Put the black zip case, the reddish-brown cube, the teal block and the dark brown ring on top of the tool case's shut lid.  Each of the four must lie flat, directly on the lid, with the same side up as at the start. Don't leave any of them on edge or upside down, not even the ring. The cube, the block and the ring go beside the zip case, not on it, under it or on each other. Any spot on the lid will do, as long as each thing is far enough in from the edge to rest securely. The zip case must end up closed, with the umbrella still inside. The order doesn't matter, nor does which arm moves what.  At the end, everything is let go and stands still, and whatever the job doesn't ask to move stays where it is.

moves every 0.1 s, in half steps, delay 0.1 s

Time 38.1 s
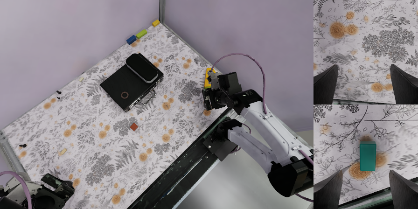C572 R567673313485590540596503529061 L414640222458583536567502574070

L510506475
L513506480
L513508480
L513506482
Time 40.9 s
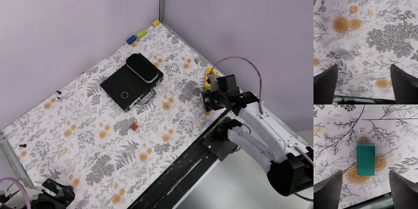C572 R568679312485591540596503528061 L415641219459584535568503573070

R496516510
R497516508
R497518504
R497518504
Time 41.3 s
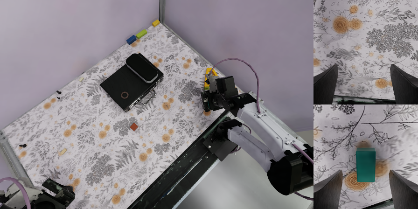C572 R568681313485590541596503528061 L415641219459584535568503573070

R497514504
R499514504
R497512504
R499510504
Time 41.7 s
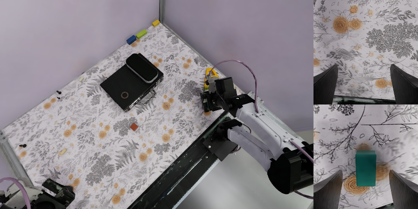C572 R568683313485590541596503528061 L415641219459584535568503573070

R500506502
hold
hold
hold
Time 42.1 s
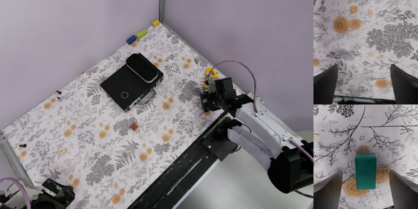C572 R568684314485590541596503528061 L415641219459584535568503573070

hold
R500502498498500500460
R500502500498500500460
R500500500500500500460
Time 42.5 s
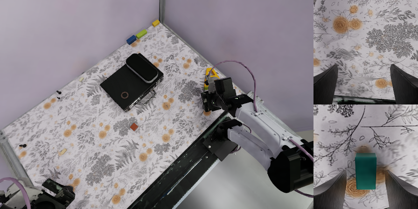C572 R568684314485590541596503528025 L415641219459584535568503573070

R500500500500500500475
R500500500500500500476
R500500500500500500476
R496474499
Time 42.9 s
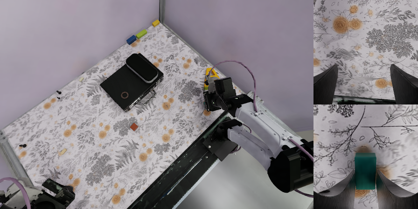C572 R568684314485590541596504528025 L415641219459584535568503573070

R494446501
R458416508500494500490
R424388519502488500490
R404404519500486500490
R413432513496494497490
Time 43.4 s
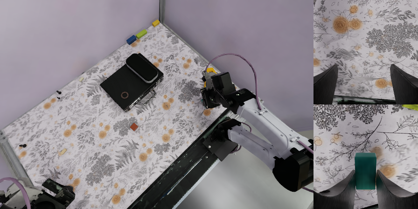C572 R557672316478589540592505539025 L415641219459584535568503573070

R428458507495502495490
R450468506499506496490
R443464513503504496490
R434462520504500499490
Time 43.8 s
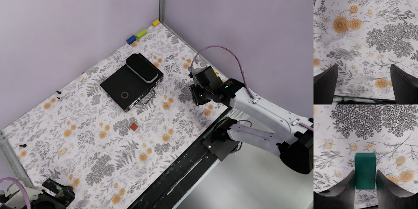C572 R547669316478591536590505543025 L415641219459584535568503573070

R417460524504496499490
R432464522
R430464521506498501490
R427462525508498501490
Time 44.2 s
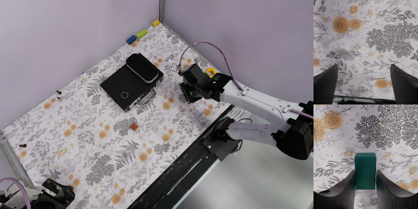C572 R537666318477591533588505547025 L415641219459584535568503573070

R411458529508496501490
R426462523508496501490
R428462521508496501490
R426462521506496501490
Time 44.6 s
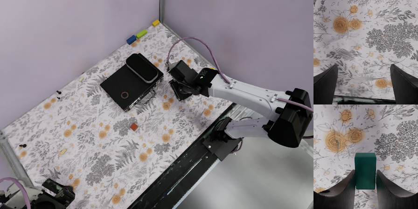C572 R525664320475591533585505552025 L415641219459584535568503573070

R413460525506494499490
R426466519506494499490
R431468515504494499490
R433466514505494497490
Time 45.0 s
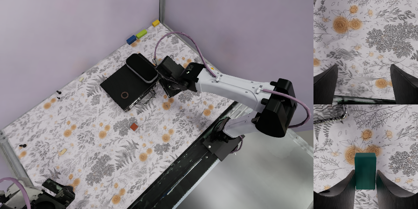C572 R513661323472591532582505557025 L415641219459584535568503573070

R416462517504492499490
R433466514504494499490
R436468510505492497490
R436468510503492496490
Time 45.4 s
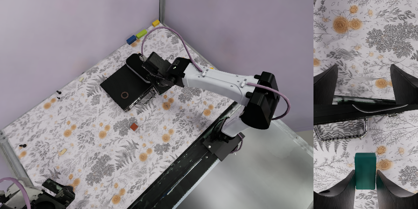C572 R501658326470590531579505561025 L415641219459584535568503573070

R423466512503490496490
R415472511503488496490
R418478509503486494490
R434482506501486494490
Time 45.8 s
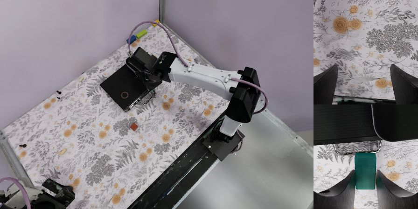C572 R488655329468590531577505564025 L415641219459584535568503573070

R434494508501484494490
R434502510501484494490
R449500504501486496490
R453514503501488496490
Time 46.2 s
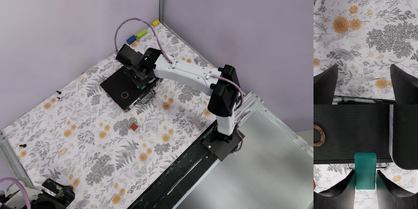C572 R477656333468590529573504568025 L415641219459584535568503573070

R464520498501490496490
R465510503502492500490
R469516503502494500490
R471514504502494502490
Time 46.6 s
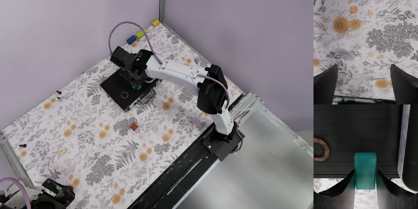C572 R473662334469591527571503570025 L415641219459584535568503573070

R467510505503496505490
R467508507505496507490
R470502508505496507490
R473498506505496507490
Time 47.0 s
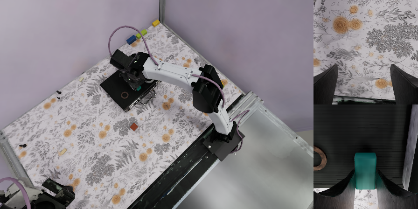C572 R471667335470592526571503571025 L415641219459584535568503573070

R475500504505496505490
R477504503503496505490
R479508503
R481504503
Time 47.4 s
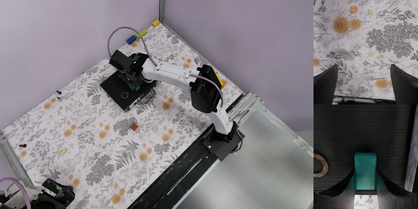C572 R470668336469591527570503571025 L415641219459584535568503573070

R484500500
R486498498
R488496496
R488496496
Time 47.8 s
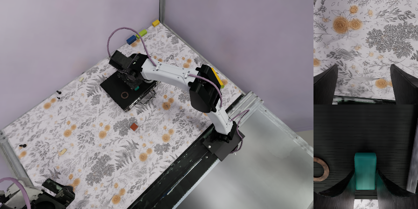C572 R469669336468591527570504571025 L415641219459584535568503573070

R489496494
R488496496
R488496496
R488496496
R488496496
R489496494
R490496496
R492496499
R492496499
R492496499
R490496498
R492496499
R492496499
R492496499
R492496499
R492496499
R492496499
R492496499
R492496499
R494496499
R494496499
R494494499
R494492499
R494492499502500500520
R494492499502500500520
R496492497502500500519
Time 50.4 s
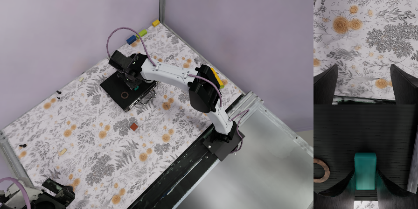C572 R468669336467591527570504572034 L415641219459584535568503573070

R496492497
R498492500
R498492500
R498492500
R507470493
R514450486
R525414468
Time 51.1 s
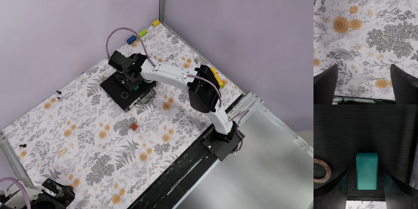C572 R468669336467591527569503572044 L415641219459584535568503573070

R536378451
R534376426507500509505
R526384413514502516505
R523412406517504521500
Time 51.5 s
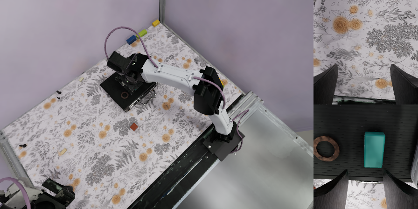C572 R470661329468591525567503574046 L415641219459584535568503573070

R516458407517506519506
R507490418517508519506
R502502425519512519500
R495498428519512523506
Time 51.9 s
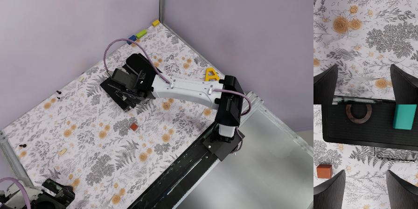C572 R473658312462588529563502577053 L415641219459584535568503573070

R491486430520512527506
R489476444520512529500
R490478446519514531506
R493486444520514529505
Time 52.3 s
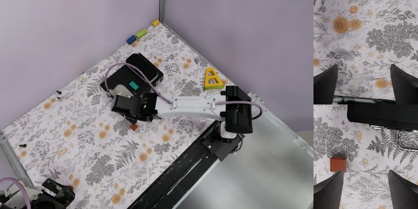C572 R472662298456584533561500579059 L415641219459584535568503573070

R498486461516514525500
R496490459514514525500
R495490467514514526500
R499488480512516524500
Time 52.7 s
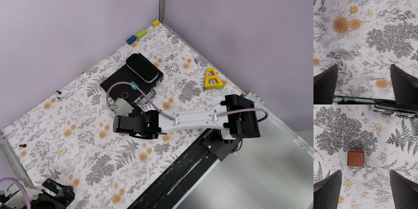C572 R471665287451578538561500580063 L415641219459584535568503573070

R500492484511514522500
R498490488509514520500
R499494492509512518500
R502498498508512515500
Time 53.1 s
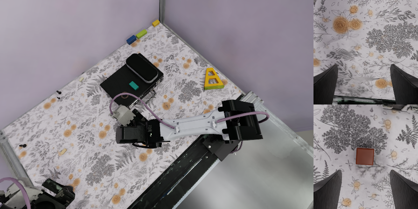C572 R471668282447574541561500579063 L415641219459584535568503573070

R504502503506512511500
R507506509505512509500
R507506509505512509500
R509508509505510505500
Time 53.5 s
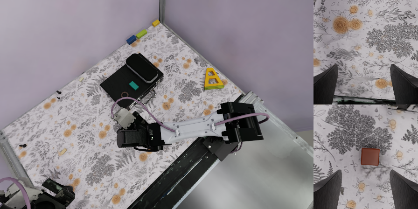C572 R470669281445572542562502578063 L415641219459584535568503573070

R511512510504510503500
R511514510504510503500
R510518512504510503500
R512518512504510501500
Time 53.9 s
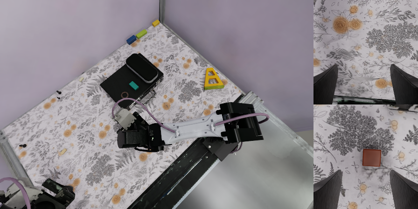C572 R469670280444571542562503578063 L415641219459584535568503573070

R512514512504510501500
R512508512504510501500
R512506512504510503500
R514506512504510501500
